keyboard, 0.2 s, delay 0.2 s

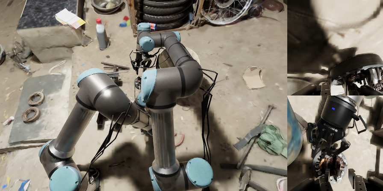R -36 889 788, -10 96 -24, -94 -17 -29, 43. L 17 982 761, 9 58 81, -93 -25 28, 27. Camera 1004, -1 83 56, 100 2 0

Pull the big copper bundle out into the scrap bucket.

R> f1 x1 L> x27
